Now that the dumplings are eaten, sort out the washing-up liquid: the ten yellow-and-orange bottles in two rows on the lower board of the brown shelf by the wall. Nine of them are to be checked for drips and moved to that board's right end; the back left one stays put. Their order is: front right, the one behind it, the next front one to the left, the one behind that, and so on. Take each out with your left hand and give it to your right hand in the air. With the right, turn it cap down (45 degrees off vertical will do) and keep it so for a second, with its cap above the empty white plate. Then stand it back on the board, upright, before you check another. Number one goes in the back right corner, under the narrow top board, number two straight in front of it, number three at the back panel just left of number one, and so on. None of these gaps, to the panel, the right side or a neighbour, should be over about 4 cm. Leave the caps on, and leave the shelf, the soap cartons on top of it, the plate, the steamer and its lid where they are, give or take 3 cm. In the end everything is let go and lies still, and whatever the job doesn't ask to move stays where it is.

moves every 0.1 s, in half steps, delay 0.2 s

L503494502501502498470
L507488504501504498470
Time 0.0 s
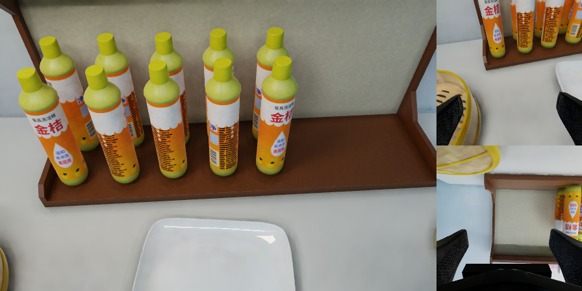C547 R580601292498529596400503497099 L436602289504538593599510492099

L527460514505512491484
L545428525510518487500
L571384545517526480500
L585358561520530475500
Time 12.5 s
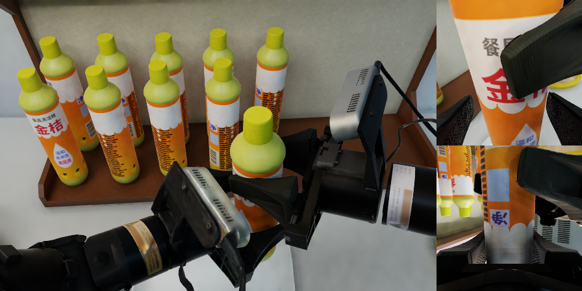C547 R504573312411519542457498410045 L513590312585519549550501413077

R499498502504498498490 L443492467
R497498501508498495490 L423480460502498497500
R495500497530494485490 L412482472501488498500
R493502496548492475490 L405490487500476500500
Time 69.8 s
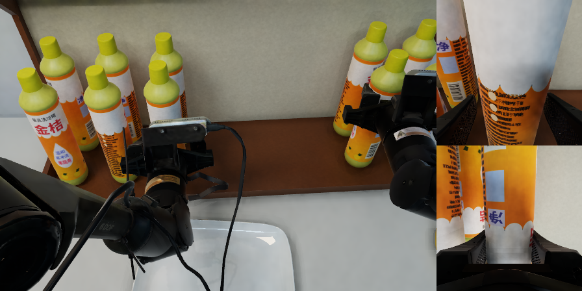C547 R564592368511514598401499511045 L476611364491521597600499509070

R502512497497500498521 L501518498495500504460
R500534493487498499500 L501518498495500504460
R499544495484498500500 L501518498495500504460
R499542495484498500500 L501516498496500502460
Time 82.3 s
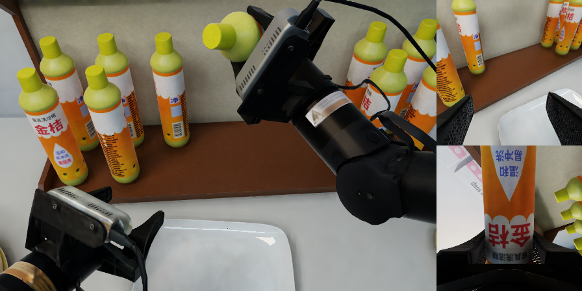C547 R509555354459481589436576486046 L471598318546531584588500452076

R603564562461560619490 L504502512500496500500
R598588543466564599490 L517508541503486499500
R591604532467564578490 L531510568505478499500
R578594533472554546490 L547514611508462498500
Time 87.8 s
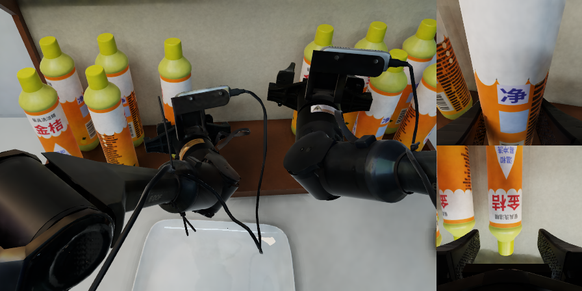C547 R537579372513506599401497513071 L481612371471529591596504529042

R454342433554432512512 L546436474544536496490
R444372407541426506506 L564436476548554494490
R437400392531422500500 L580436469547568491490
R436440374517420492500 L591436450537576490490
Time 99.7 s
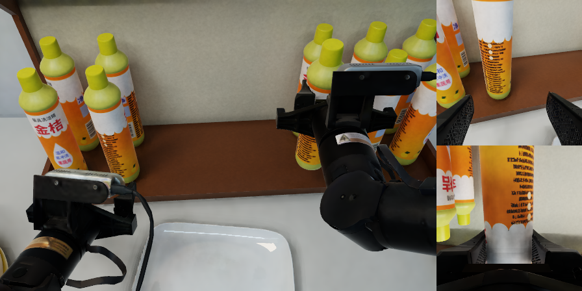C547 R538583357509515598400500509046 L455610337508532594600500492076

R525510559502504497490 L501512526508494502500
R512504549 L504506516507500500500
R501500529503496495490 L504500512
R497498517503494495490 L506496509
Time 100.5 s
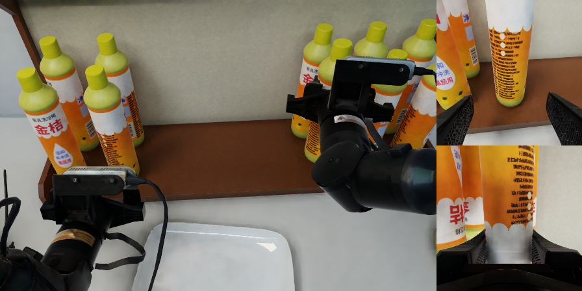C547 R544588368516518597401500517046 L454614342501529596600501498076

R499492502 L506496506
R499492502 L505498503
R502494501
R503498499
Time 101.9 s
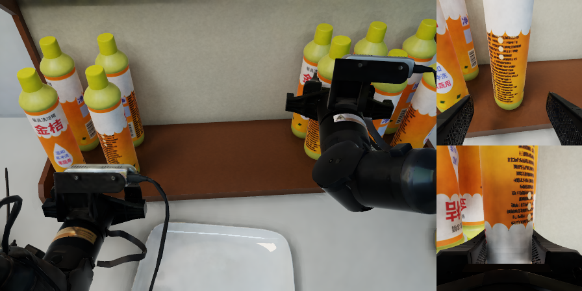C547 R543587368515516598401501515046 L455613343502527596600501498076

R498528496497500501490 L501502559
R496536495 L501506575
R494538494 L501510583493500503500
R493528496 L501512564493500503500
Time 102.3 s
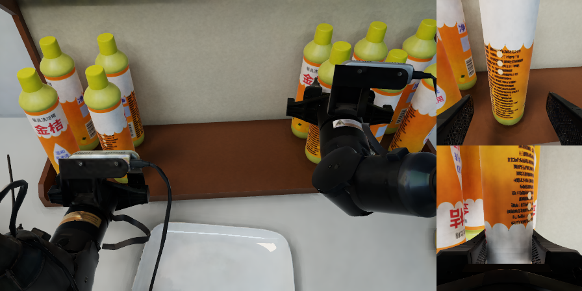C547 R544590368516517597401501516046 L455612352502525597600499499076

R493518496 L501512545493502503500
R493512496 L499512521495502504500
R493512496 L500510507495502504500
R492512498497498501527 L500508500496500502460
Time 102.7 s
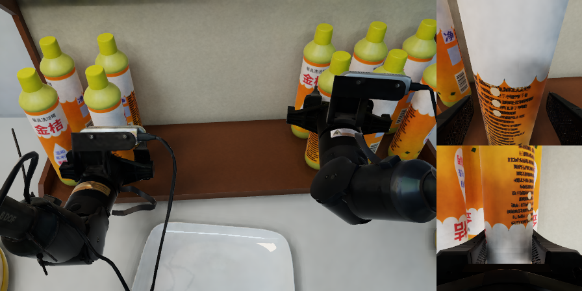C547 R544593368517516597401501517046 L455613361502526596600499499076

R492512498497498501527 L500506500496500502460
R492512498497498501521 L500506500496500502460
R490524497493496500500 L501506498496502502460
R490526497490496501500 L501506498496502502460
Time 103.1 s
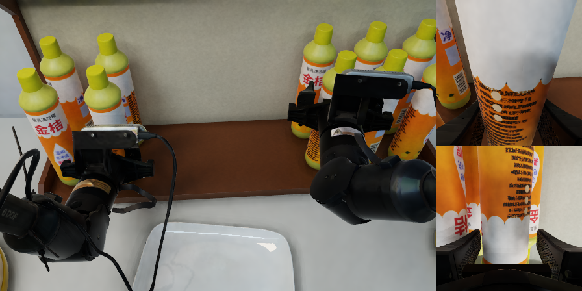C547 R545590368517512598402501517071 L455613361501527596600500499044

R495526497490496501500 L501506498496500502460
R495524497491498499500 L499506497497500501460
R499520497493498500500 L499504497497500501460
R501514491 L499496497
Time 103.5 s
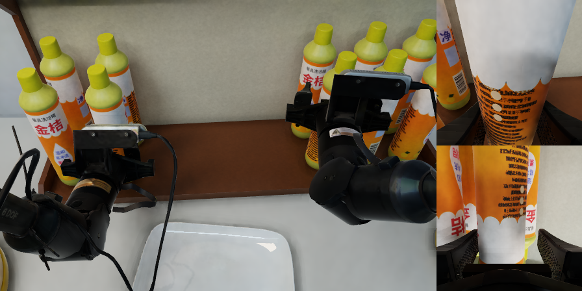C547 R543591368516514598401500516071 L456613361502527596600500498042

R499510486 L500488496
R495498457 L500464493
R490486431 L499438490
R487470417506500501500 L499434478
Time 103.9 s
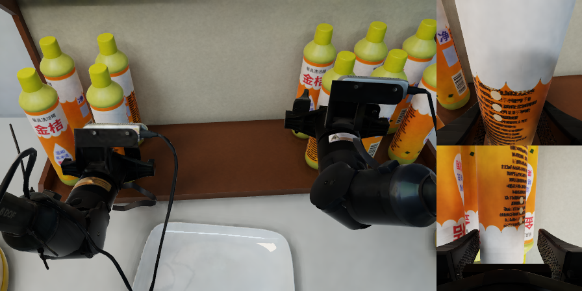C547 R543594365515517597401501515071 L456613361502530595600501498042

R487458417512498503500 L498430473511498497490
R482420445526484511500 L504430463519500495490
R474386473539472521500 L514430454524504496490
R456348480551448528500 L535432451526514495490
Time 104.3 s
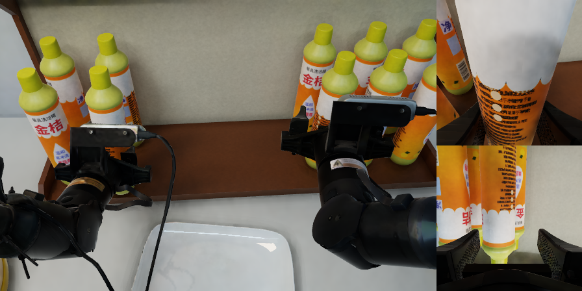C547 R539589352510515598400499510071 L455613354502540592600503497042

R442324476560430529500 L552430452527522493490
R433338445554414523513 L570410458527532491490
R423362416543406514513 L581386463528538489490
R424412386524404498506 L590362463529542487490
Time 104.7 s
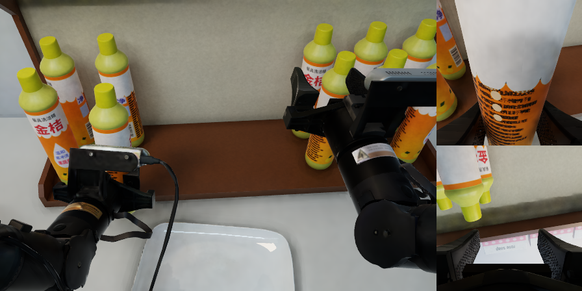C547 R530563348475484596405485473077 L461613343512541590599503486042

R432452370514406485500 L597354460526544488490
R450508359498416468500 L607382448523552486490
R463548356488424455500 L618410441521556485490
R488584373479442445500 L636428430521566485490
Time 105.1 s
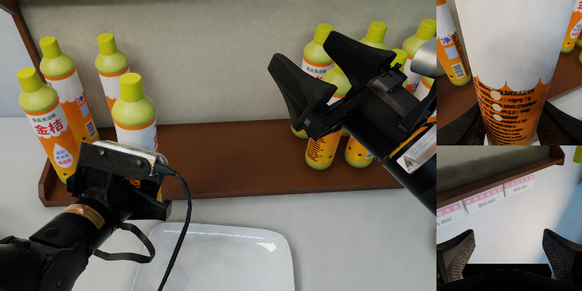C547 R519552328430476567433492427083 L475601334535539585592502462042

R508604390474458442500 L649434417519572484490
R520592425478476452500 L647434416517572480490
R523572451482488464500 L647432416517570475490
R518540478489496479500 L621428440516556474490
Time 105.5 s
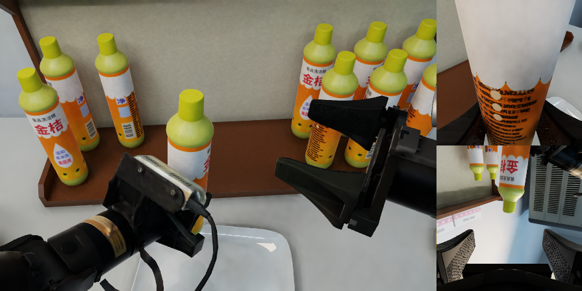C547 R518567307410510543457499410083 L497601319566540564569502428042

R513518494494500491500 L597428456514542473490
R509504501 L564430476511526474490
R506498501 L542434488510516476490
R505496503 L531434495510510476490
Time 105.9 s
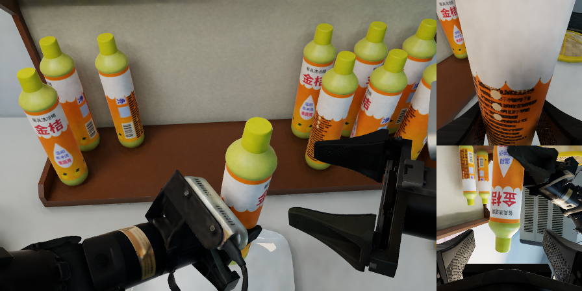C547 R519571305410518540459498409083 L509600313578538550553502415042

R505496503 L527434498510508476490
R505498503 L526434499510506476490
L525434501510506476490
L522440499509506477490
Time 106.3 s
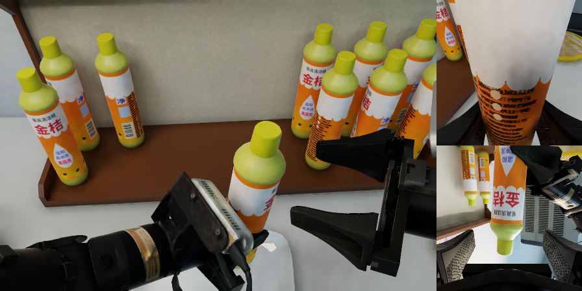C547 R520570305410517541458498409083 L509599312579537549552501415042

L515454498506504483490
L508470498505502489490
L504482498504500493490
L501492498
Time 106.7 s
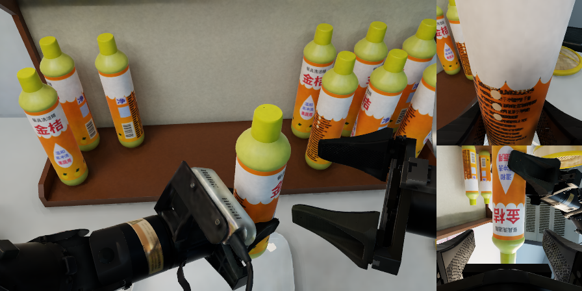C547 R520570305411517541458498409083 L512593312583529548550499414042

hold
hold
hold
L498504499
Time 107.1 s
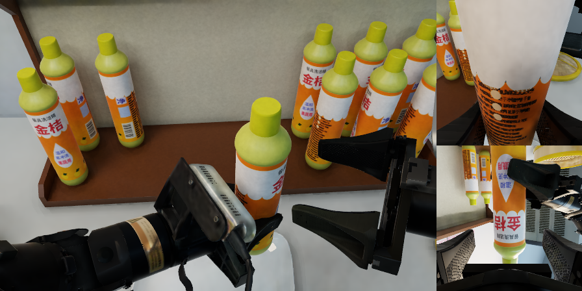C547 R520570305411517541458498409083 L513591313583527549551499414042

R493500503 L498504499
R488500504 L498504499
R465498516 L498504499
R442498530
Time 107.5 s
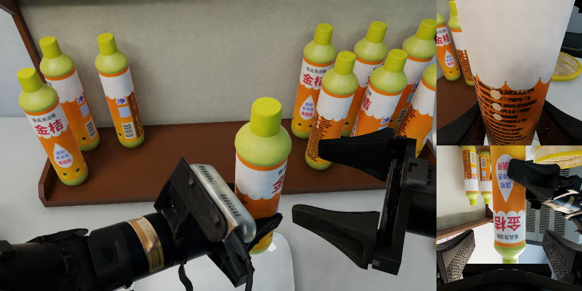C547 R520570305411517541458498409083 L513591313583527549551500414042

R430496542
R427496547
R445496537
R463498527
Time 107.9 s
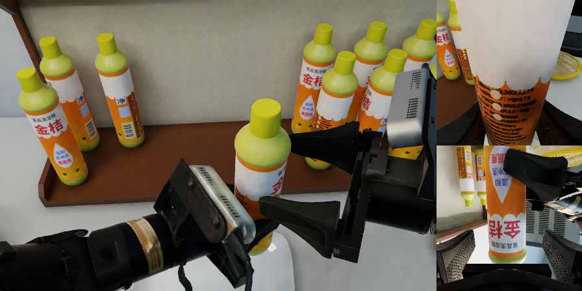C547 R510570310410518540458497409083 L512592312583527549551500414042

R480498514503502499460
R488500509503500499460
R491500506503500499460
R494500506503500499460
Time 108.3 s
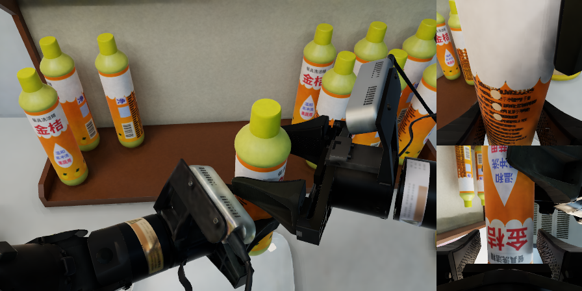C547 R506570312411517541458498409050 L512592312583527549551499414042

R493500508501500498460
R493500508501500498460
R494500506501500498460
R497500505501502498460 L504500498
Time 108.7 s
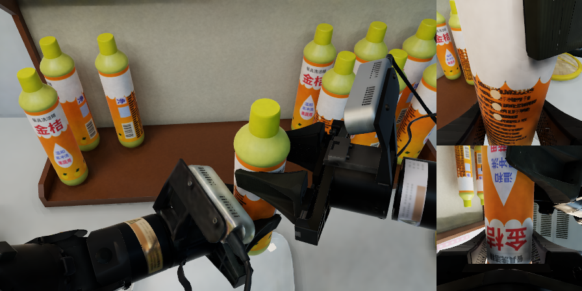C547 R506570312410517541458498409046 L512592313583527549551500414042

L505500496
L505500496
L505500496499502502536
L505500496499502502536
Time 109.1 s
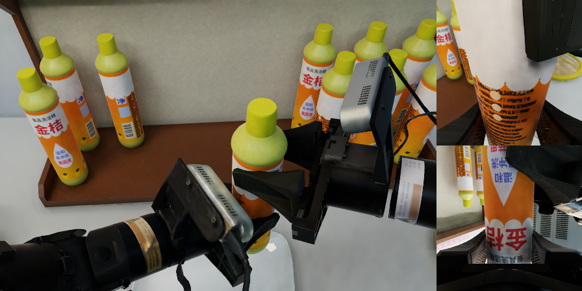C547 R505570312411518541458499409046 L512592313583527549551500414042

L505500496499502502529
R499480495503498507490 L496522500496500507509
R496466488505494510490 L489534503492498509500
R496466488505494510490 L489534503492496509500
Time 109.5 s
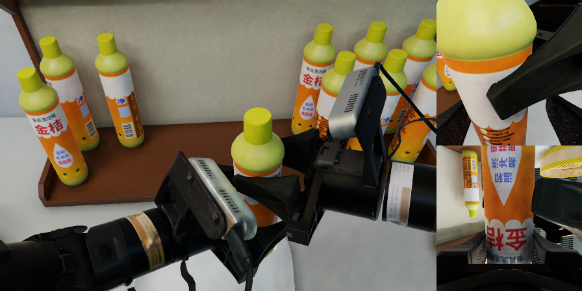C547 R506576314413524543455499411046 L514587312585521548549501413076

R496470488504494509490 L491532504492496509500
R497478493503496507490 L491528504495498509500
R498488499 L492520502497498505500
R501494503 L480510490
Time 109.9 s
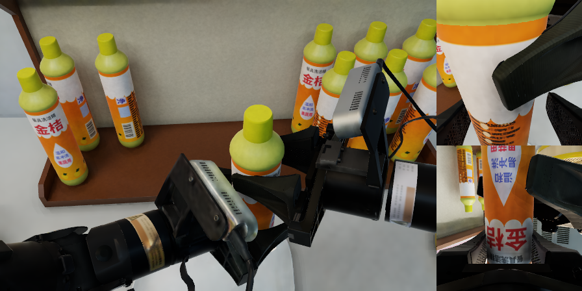C547 R505572312411520541458499409046 L513589312584525548549500413076

R502496504 L466500482
R501498503504500498490 L442490469
R500500500509500496490 L426478460502500497500
R495500497530496485490 L409480468502490497500
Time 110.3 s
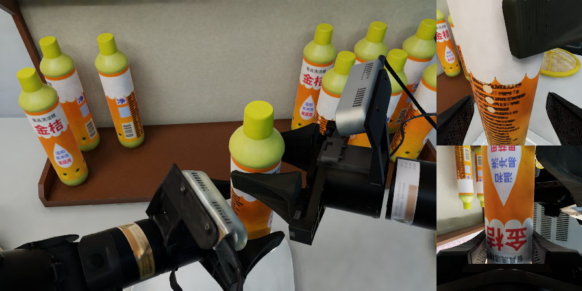C547 R505571313411519541458499409046 L508592310583529549551500414076

R490500494550492476490 L400488479502482497500
R485500493577488462490 L383502508503466499500
R479498492596486453490 L371512532503454499500
R483498494611484448490 L363518545502446501500
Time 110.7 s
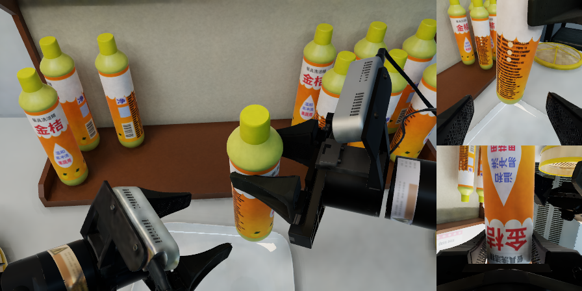C547 R504571312411518541464524410046 L490592307576530558560499420076

R484498495618482445490 L359518550502444501500
R489500498620482442490 L380510544504452500500
R492502498621482440490 L403504537504460500500
R496502500622482441490 L443498524505476499500
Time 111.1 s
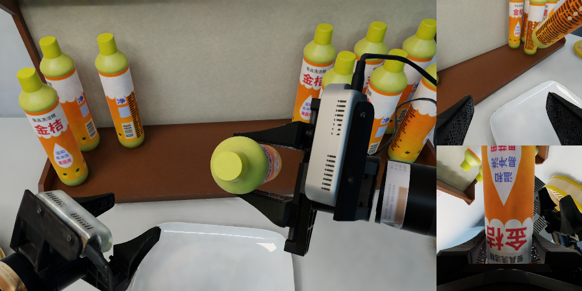C547 R501570311411518541488579440046 L466598315553533578583499444076

R497502501622480441490 L471496513504488498500
R498502499622480441490 L489494507504496498500
R498502499624480442490 L496494502
R497502498623478439490 L501494503
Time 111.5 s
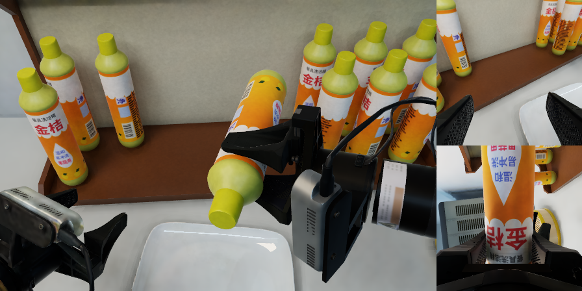C547 R501570311411518542525596510046 L459598318544532584588500453076

R497502498622478441490 L502494501
R498502496604482448490 L502494501
R498504496590484456490 L502494501
R498504496560490471490 L504496500
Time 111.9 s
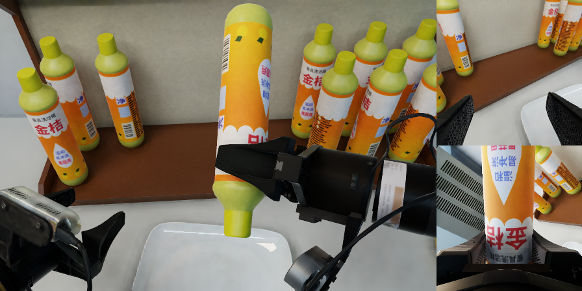C547 R501570311411518542543567561046 L458598318544532584588499453076

R497504498537494481490 L503498499
R498504496519496488490
R499506497509498494490
R498504499506500494490
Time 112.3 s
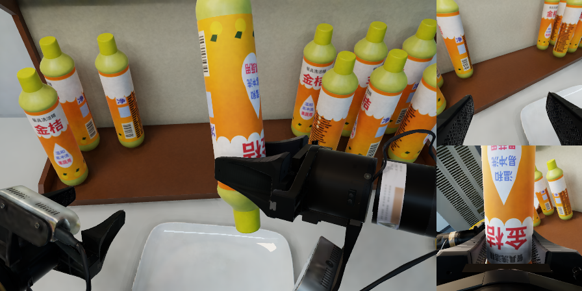C547 R501570311411518542546544577046 L459598318545531584588500453076

R498504499505500496490
R498504499505500496490
R498504499
hold
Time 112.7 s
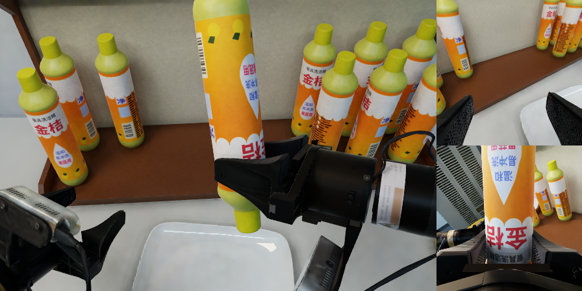C547 R501570311411518542546542579046 L459598318545531584588500453076

hold
hold
hold
hold
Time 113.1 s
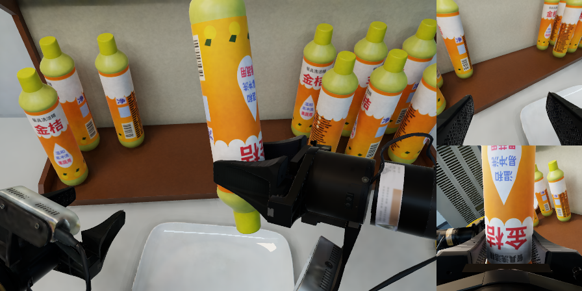C547 R501570311411518542546540579046 L459598318545531584588500453076

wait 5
R500500500496500502490
R500500500491500504490
R495488509471506520490
R487474518456510534490
R476444544436516564490
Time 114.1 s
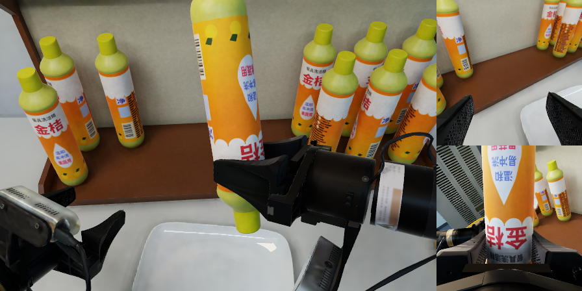C547 R501570311411518543546545576046 L459598318545531584588500453076

R468420565420522585490
R472402588415524605490
R482396603414528614490
R497408613418528619490
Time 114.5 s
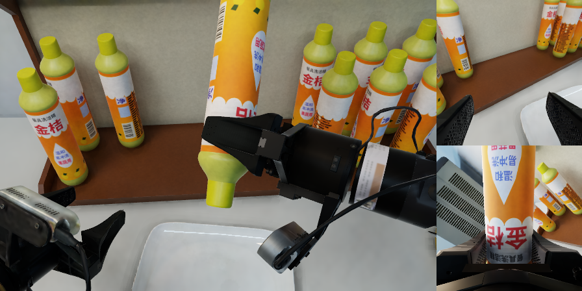C547 R497562321414503552528586542046 L459598318545531584588500453076

R511422617422530621490
R528448615428532622490
R539468613432534623490
R552496604438538621490
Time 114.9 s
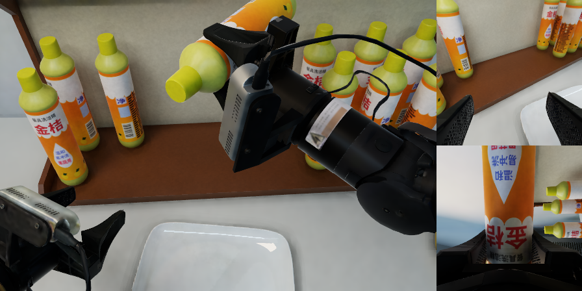C547 R497552343438482577461591490046 L459598318545531584588500453076

R558518596441542621490
R562550582446546617490 L500502507500498500500
R563574569446550612490 L502502513502496501500
R561598553452554590490 L504510544503484499500
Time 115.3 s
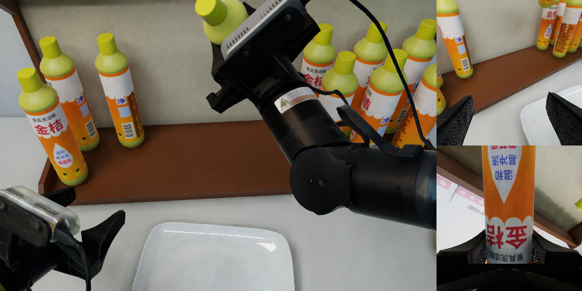C547 R505558358471486595414547481046 L458598318545531584588499453076

R555614540455556571490 L505516576504474500500
R546602544464548539490 L502524620507456500500
R537588551472536518490 L499526652510444499500
R527550570486520503490 L496526664514436499500
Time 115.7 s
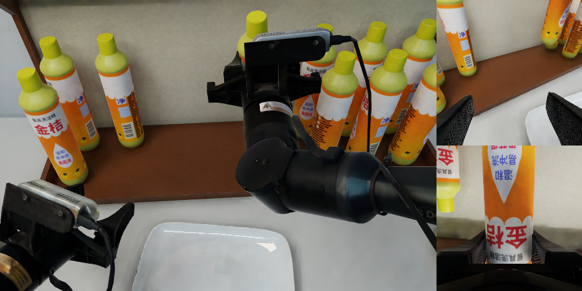C547 R514578366507511599400502506046 L460603328535532588593499464076

R526522588498508496490 L492528664514432499500
R525502594503502495490 L489526634514436499500
R518496593506496494490 L486522608512442500500
R509492571506494494490 L486512573509456501500
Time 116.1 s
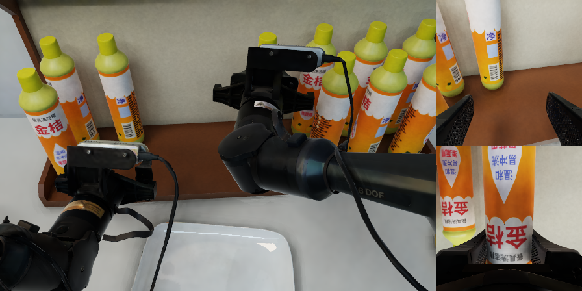C547 R519588377517520596402500518046 L459611354500528596600501500076

R501492552506492494490 L491504553507468500500
R495488532506492494490 L497496531507482500500
R493484519506492494490 L503492518507492500500
R492480514508494495490 L507488511
